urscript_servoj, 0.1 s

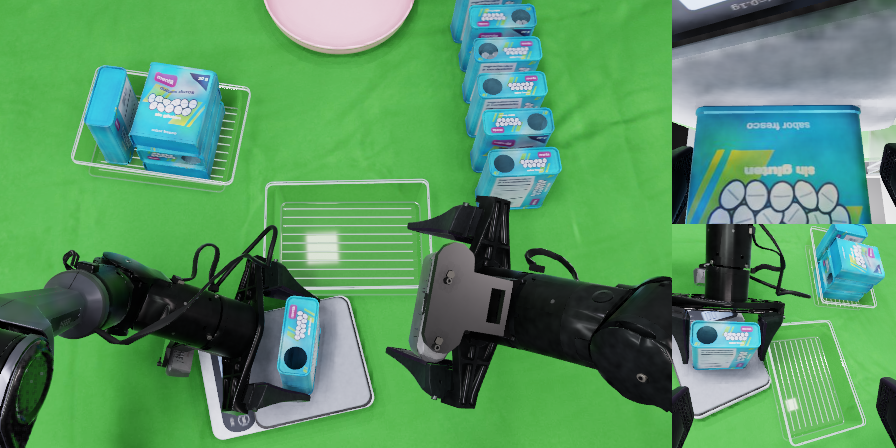R joints 43 68 -49 18 29 -52, 231 -52 270, 42 62 -67, 91 -26 33, 99. L joints -17 116 -47 -77 51 -33, 240 49 55, -15 -75 -64, 98 -20 0, 99. Camera 12 29 948, 38 -3 -92, -8 -100 0
servoj([0.7502, 1.1863, -0.8624, 0.3060, 0.5063, -0.9073]) # right
rq_move(2) # right
servoj([-0.2906, 2.0247, -0.8139, -1.3444, 0.8935, -0.5779]) # left
rq_move(3) # left

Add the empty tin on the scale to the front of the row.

rq_move(0) # right
servoj([-0.2912, 2.0148, -0.7971, -1.3509, 0.8925, -0.5689]) # left
rq_move(19) # left
